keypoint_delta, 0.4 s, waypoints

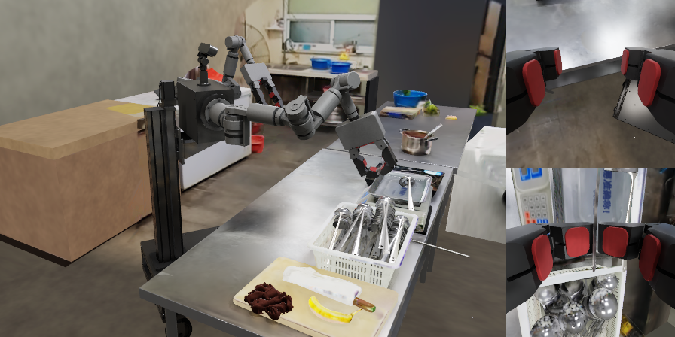R 550 688 1773, 47 88 -5, 80 -45 -40, 1. L 115 551 2510, 42 79 -45, -72 -1 -70, 106. Base. Camera 900, 0 34 94, 100 0 0

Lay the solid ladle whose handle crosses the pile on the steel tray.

R503518500504498499497502502 L500500500503500504497500497
